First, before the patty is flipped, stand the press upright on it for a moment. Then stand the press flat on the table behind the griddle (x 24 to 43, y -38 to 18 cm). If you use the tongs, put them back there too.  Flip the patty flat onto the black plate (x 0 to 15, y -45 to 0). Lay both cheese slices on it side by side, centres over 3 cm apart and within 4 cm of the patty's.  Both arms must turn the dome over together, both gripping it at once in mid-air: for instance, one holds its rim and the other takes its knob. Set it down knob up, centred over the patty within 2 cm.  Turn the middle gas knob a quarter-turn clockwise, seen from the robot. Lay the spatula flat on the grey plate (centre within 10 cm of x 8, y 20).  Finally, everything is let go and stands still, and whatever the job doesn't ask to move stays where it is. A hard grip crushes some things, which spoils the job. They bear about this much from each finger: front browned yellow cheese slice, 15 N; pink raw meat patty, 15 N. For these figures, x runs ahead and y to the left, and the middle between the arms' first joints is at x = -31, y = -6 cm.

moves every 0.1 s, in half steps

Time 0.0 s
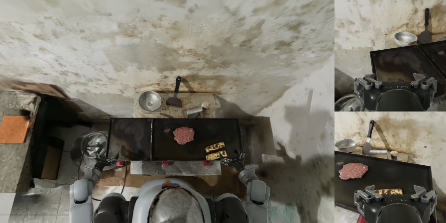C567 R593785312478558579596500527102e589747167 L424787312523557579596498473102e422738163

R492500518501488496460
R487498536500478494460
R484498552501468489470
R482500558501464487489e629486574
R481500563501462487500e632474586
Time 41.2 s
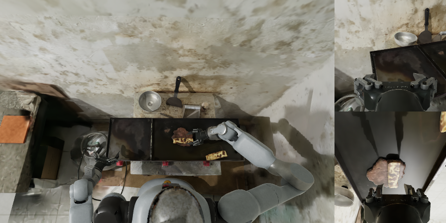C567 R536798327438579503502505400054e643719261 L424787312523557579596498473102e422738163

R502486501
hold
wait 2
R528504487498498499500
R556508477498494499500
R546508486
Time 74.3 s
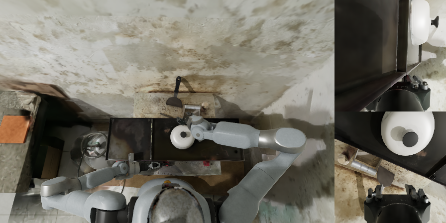C567 R527778360477581554411505454059e623683295 L506823292592537515537407501038e376736247

R482478573505526503500e459516542 L501494504500500500463
R480478573505524503500e457520540 L501494504500500500463
R479480571505526503500 L501494504
R482478573505526503500 L501494504
R479478571505524503500 L501494504
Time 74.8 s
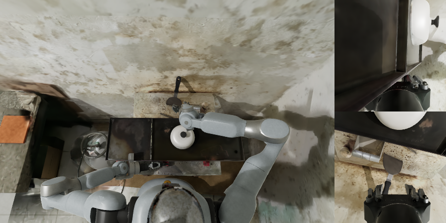C567 R522772379490578561402504479059e610686306 L506823292591538515538407501038e376736248

R484480574505526503500 L501494504
R482482575505528503500e441524536 L501496504
R485486570505526503500e446526532 L501496504
R488500565503526503500 L501496504
R493506562503526503500 L501496504
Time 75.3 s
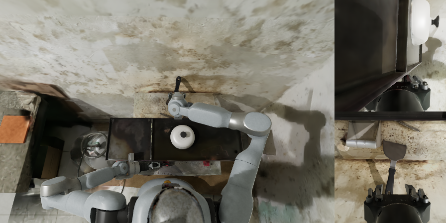C567 R519770396503576565400502502059e597690314 L506823292591538515538408501038e376736248

R495508553505522503500 L501496504
R497506538502516501500 L501496504
R501512527502512499500 L501496504
R502514522502510501500 L501496504
R503516518501508502500 L501496504
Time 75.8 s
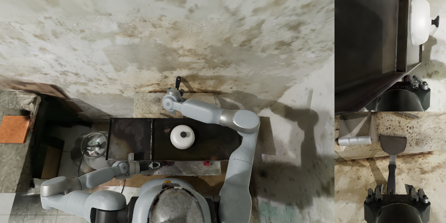C567 R519773404511575566401501515059e588693317 L506823292591538515538408501038e376736248

R504512515500508500500 L501496504
R502510514502506499500 L501496504
R499510511502506501500 L501496504
R501510510 L501496504
R501508510500504500500 L501496504
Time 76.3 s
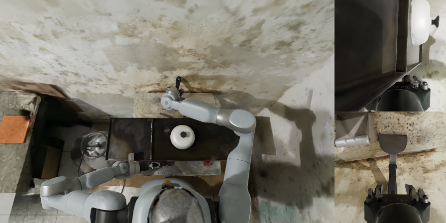C567 R520775407514574566402500520059e586695318 L506823292591538515538408501038e376736248

R501506510500506500500 L501496504
R500504506 L501496504
R499502504 L501496504
L501496504
L501496504
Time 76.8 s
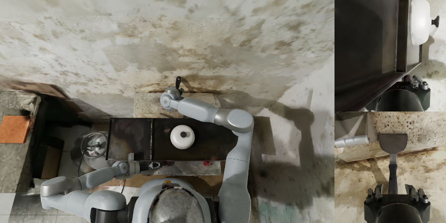C567 R520776408515574565402501522059e584696318 L506823292591538515538408501038e375736248

L501496504
L501496504
L501496504
L501496504
L501496504
L501496504501500504490
L501496502502500508490
L501496502502500514490
L501496504501500520490
L501496502501500527490
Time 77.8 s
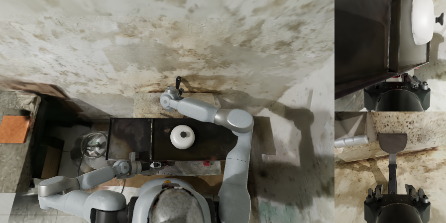C567 R520776408515574565402500522059e584696318 L506824292586550514550413501038e374733248

L501496502502500531490
L501496504502500532490
L501496504502500532490
L501496504502500532490
L501496504502500532490
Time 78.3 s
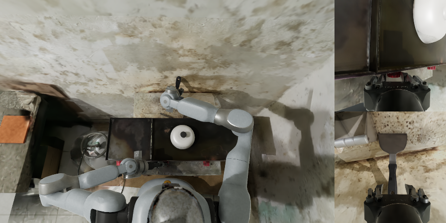C567 R520776408515574565402500522059e584696318 L505825292566573514574433501038e376734251

L501494504502500532490e522538513
L501494504502500532490e529548517
L501494504504500532490
L501494504504502532490
L501494504502502532490
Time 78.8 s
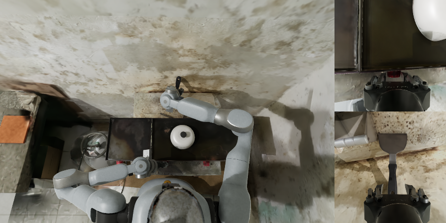C567 R520776408515574565402500522059e584696318 L504825292541590514591458501038e385746259

L501494504502500532490
L503494503502500532490
L503494503502502532490
L503494503502502532490
L503494503502502532490
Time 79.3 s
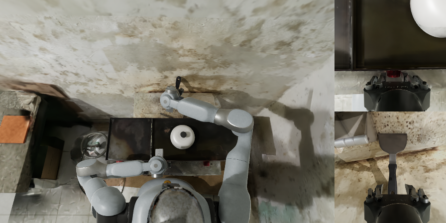C567 R520776408515574565402500522059e584696318 L503825292512598514599488502038e405754276

L503494505502502532490e599366722
L502496506505506534490e630352698
L502496508505506534490
L502496508505504534490
L502496508505504534490e650408569
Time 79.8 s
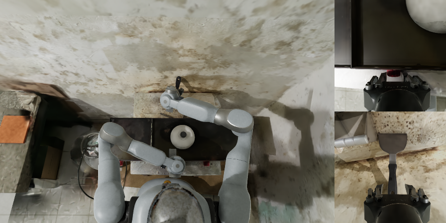C567 R520776408515574565402500522059e584696318 L502825291481597514598519501037e433726314

L502496508505504534490e643424543
L504496509503502526490
L500500500500500500490
L500500500500500500490
L497500497
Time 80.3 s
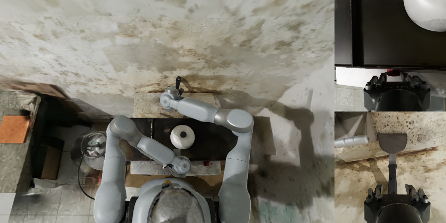C567 R520776408515574565402500522059e584696318 L502824291474596513597526501037e446716319

L498500501500500508490
hold
Le493518496
Le493518496
hold
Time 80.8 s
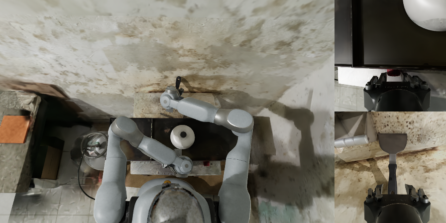C567 R520776408515574565402500522059e584696318 L502824291472595513596528501037e448718319

hold
hold
L498500499501500504490
L498500499500500508490
L498500501501500512490
L498500501499500513490
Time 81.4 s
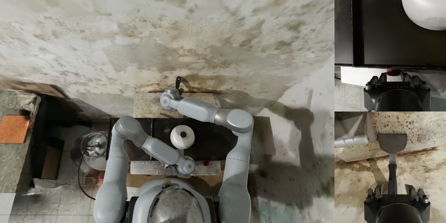C567 R520776408515574565402500522059e584696318 L502824291467593513594533501036e453717320

L498500501501500510490
L497502503500500508490
L497502503
L497502503
L497502503
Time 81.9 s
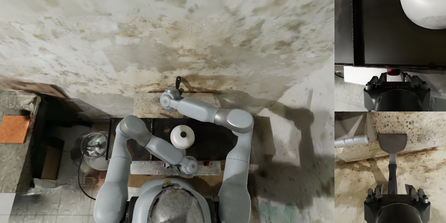C567 R520776408515574565402500522059e584696318 L502824291463592513593537501036e458715320

L497502503
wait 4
L499502502501500502523
L499502502501500502523
L498502501500500500520
L499500498500500500506
hold
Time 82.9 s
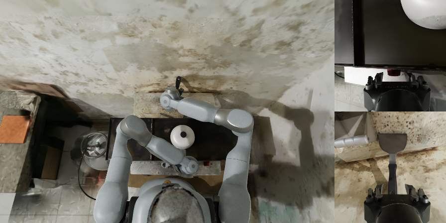C567 R520776408515574565402500522059e584697318 L502824291462592513592538501058e456714320

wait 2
R507522519 L508486498499500490500
R513546536 L514472496498500478500
R521554540 L513458495498502468500e400500497
R520548536 L512454489497502464500e383504489
R515540533e490538501 L490456484493502465500
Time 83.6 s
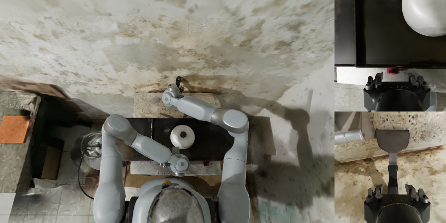C567 R522786416515574566402500522059e581702319 L504816291485598512599515500058e436712318

R514538529e489540499 L471456493491502465500
R506524515 L459454500490502463500
R502506506 L459454500492500463500
R499498502500500500460 L454454508496500468500e336488392
R500498500500498500460 L453456518499500473500e354492375
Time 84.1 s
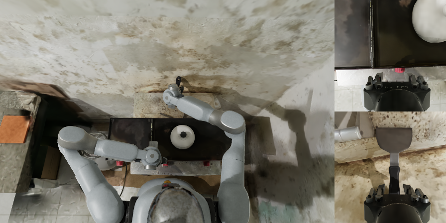C567 R523790419515574565402500522040e580706319 L493805293515599506599485499058e395706299

R500500500500498500460 L461466516500498477500
R502500499500500500469 L458468523503498481500
R502498499500500500469e503514497 L455464532506498484500
R502498499500500500469e505516497 L450464540509496485500
L450466538511498485500e445490382
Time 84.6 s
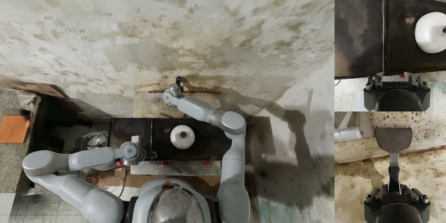C567 R523790419515574565402500522031e580708318 L482796301531594511595469499058e373701270

L447466536511498487500e454492380
L446468532509498487500
L441472526514500492500
L431476522518502497500
L437476512515504496500
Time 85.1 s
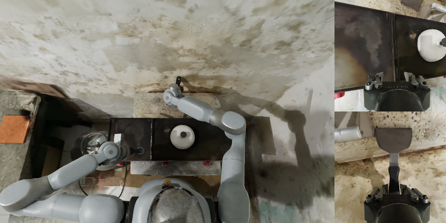C567 R523789419515574565402500522031e581708318 L466789308539589522592462493058e366698240

R499486498 L434480509518506499500
R499468498e510500497 L429484504520508505500
R498456499e510496497 L434484494520508505500
R495448497 L435484496520508505500
R495442495 L432486493520508505500e525448413
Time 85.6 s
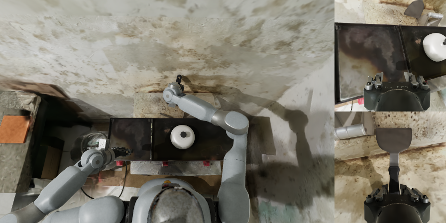C567 R523781418515575565402501522031e583706318 L449785309538585536592468479058e369693212

R496434499 L433486495520508505500e528430425
R498436499 L428488494518508508500
R498434499 L425488497520508507500
R498434499 L427488496520506507500e533436452
R498444499 L427490496518506506500e533430467
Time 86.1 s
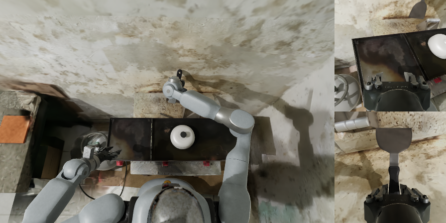C567 R523766417515575565402500522031e585699318 L432780309537579549591479465058e377679195

R498452499 L426490494518508508500
R498456499 L421490498520508507500
R500472500 L424490495520508505500
R500490500 L427492496518506506500
L435494496514504507500e514476490
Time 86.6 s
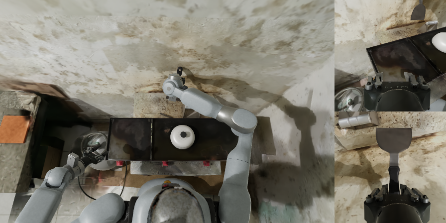C567 R523759417515574565402500522031e585696318 L416777308538571559589490455058e383672188

Re498482501 L450494497512502505500e510480497
Re496480501 L460496496509502504500
R499494504 L468498496507502502500
R496498501 L470498497505502503500
L475496498505502503500
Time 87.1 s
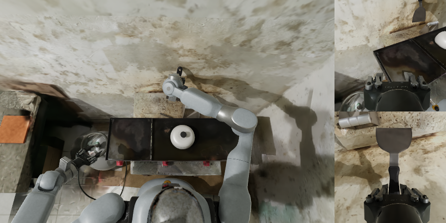C567 R523759417515574565402500522031e585693318 L406776308538567564587497452058e384670187

L481496499505502503500
L483498498
Re496482499 L485498500504500501500
Re496480499 L485498500
L485498498502502501500
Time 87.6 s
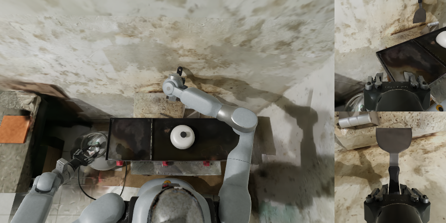C567 R523759417515574565402500522031e585691318 L403775308538565566587500450058e385670187

L487498499
L492498500
hold
hold
hold
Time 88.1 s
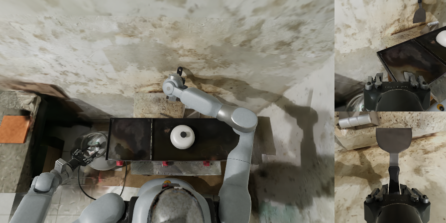C567 R523759417515574565402500522031e585691318 L402775308538565566587500450058e385670187

hold
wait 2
R478494479507492502490
R455490460514482505490
R462496464509484502490
R463496462507486502490
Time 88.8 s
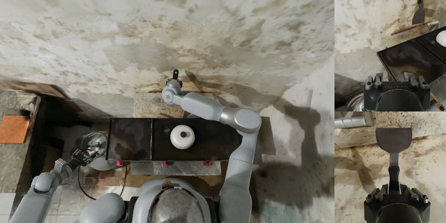C567 R516757411507570571401497513031e588691317 L402775308538565566587500450058e385670187

R456488458514482505490
R445490448514478505490
R443496449511478503490
R442494451514478505490
R444496450514478505490
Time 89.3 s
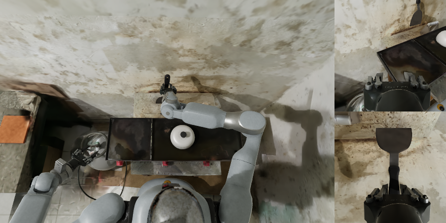C567 R502754401491559580400492494031e593691315 L402775308538565566587500450058e385670187

R444502450514478505490
R440502451514478505490
R440504453512478505490e504528501
R439504456512478505490e501532502
R439506456512480505490
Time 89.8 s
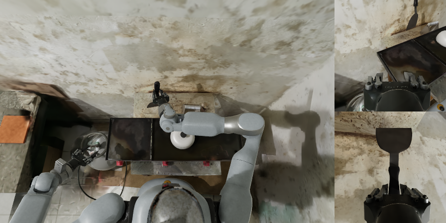C567 R487753390473548584404489474031e593695315 L402775308538565566587500450058e385670187

R439504456514480505490
R435506455514478505490
R437508454512478505490
R437506456512480505490e488534503
R437504456514480505490e488540503
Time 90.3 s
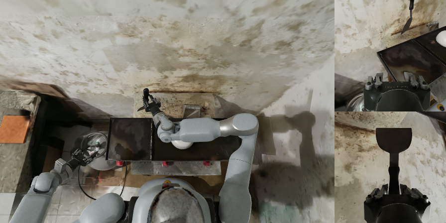C567 R471752381455534583411490456031e590700316 L402775308538565566587500450058e385670187

R435506455512478505490
R437506456512478505490
R440504458514480505490
R438506458514480505490
R438506460511480503490e484542500
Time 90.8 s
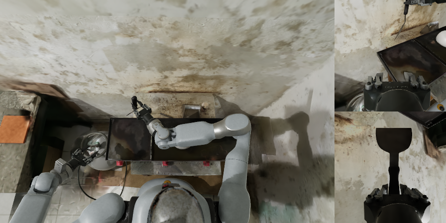C567 R454752370438522576422493438031e585706318 L402775308538565566587500450058e385670187

R441506462511480503490e485548498
R441506462512480505490
R439504462514480507490
R444510459512484505490
R447518456509486504490e474550494
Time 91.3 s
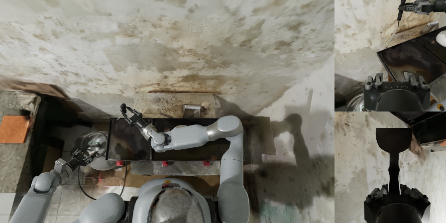C567 R439753360425510566434498425031e579714318 L402775308538565566587500450058e385670187

R444518452509486504490e475558492
R468516471502492501490
R474518470
R474524463e480550487
R471530452500498500490e481562482
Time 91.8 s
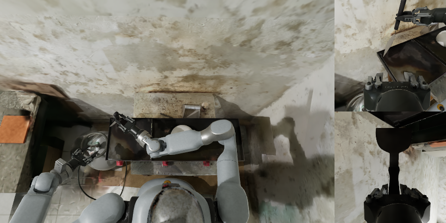C567 R430758350422507562438501421031e574725316 L402775308538565566587500450058e385670187

R481526466
R487512483
R498510484
R508512483e518538481
R511514481e523546477
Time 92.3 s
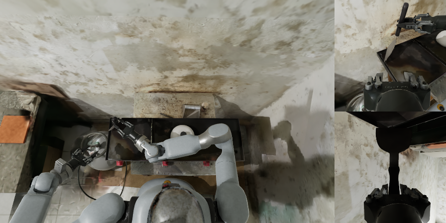C567 R429761345422507562438501421031e573732313 L402775308538565566587500450058e385670187

R511514485
R507512488
R508506490
R508506490e516528483
R507506488e517534479
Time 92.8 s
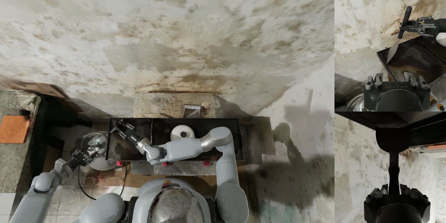C567 R430763343422507562438501422031e575737310 L402775308538565566587500450058e385670187

R508508490
R502502493
hold
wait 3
R522510482
R543522466
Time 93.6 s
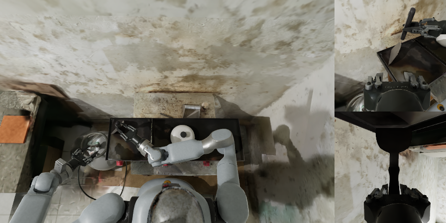C567 R434765340422506562438501422031e578740308 L402775308538565566587500450058e385670187

R555536457
R554534455e553530466
R539532467e541530469
R538542470
R543550468
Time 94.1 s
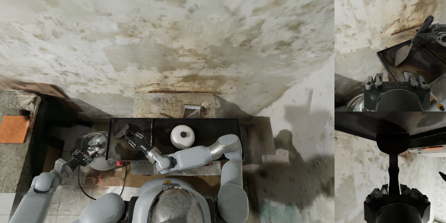C567 R444769331421505562438500421032e588745302 L402775308538565566587500450058e385670187

R543554468
R540562469494500491490
R541570469491500488490
R536564472491500488490e530514474
R531566475487500483490e527512476
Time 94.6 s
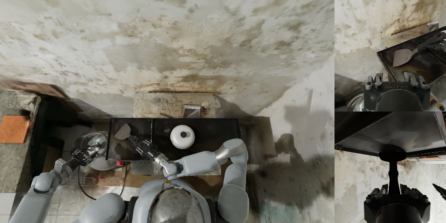C567 R452781325422511561438501421032e595747298 L402775308538565566587500450058e385670187

R531572477482500480490
R526560481485500483490
R522564482485500481490
R520576482482500478490
R515554488488500485490
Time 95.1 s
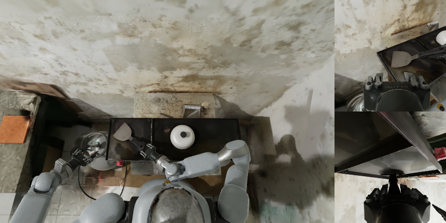C567 R458797320426534558438500421032e598748296 L402775308538565566587500450058e385670187

R511544493491500488490
R511550493490500484490
R509550494490500484490
R505544497491500488490e495510495
R504528499494500493490e498508494
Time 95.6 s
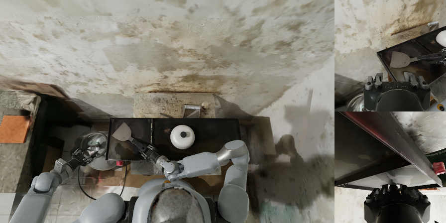C567 R460807319430545555438500421031e597748296 L402775308538565566587500450058e385670187

R502514499
R502508499499500498525
R502508499499500498525
R502506499499500498522
R501506498499500498507
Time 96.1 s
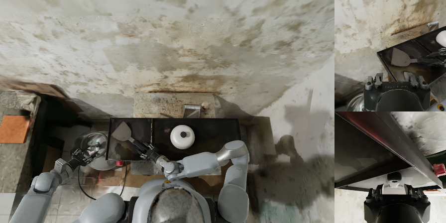C567 R460808319430546555438500421054e597749295 L402775308538565566587500450058e385670187

R502504499
R502504499
hold
hold
R507470494
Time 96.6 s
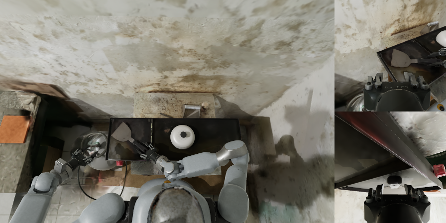C567 R461808318431547555438501421055e597748296 L402775308538565566587500450058e385670187

R512438491
R512402489
R515388486
R513394486
R511406487e524484496
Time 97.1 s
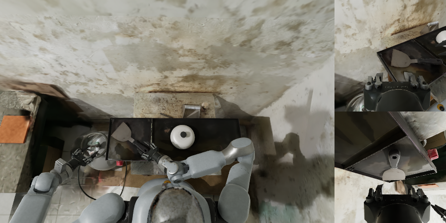C567 R465787316431548555438501421055e602742297 L402775308538565566587500450058e385670187

R506446492e514496492
R501478498
hold
hold
hold
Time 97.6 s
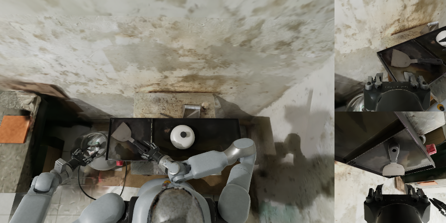C567 R465783315431547555438501421055e604742297 L402775308538565566587500450058e385670187

hold
hold
hold
hold
hold
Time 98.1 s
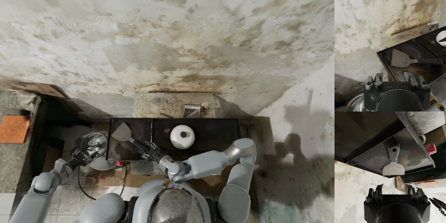C567 R465782315431547555438501421055e604742297 L402775308538565566587500450058e385670187

hold
hold
hold
hold
hold
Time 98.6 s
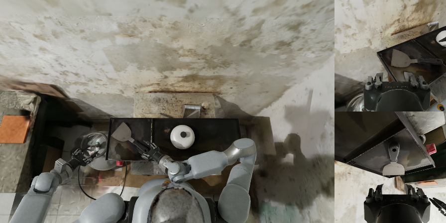C567 R465782315431547555438500421055e604742297 L402775308538565566587500450058e385670187

done
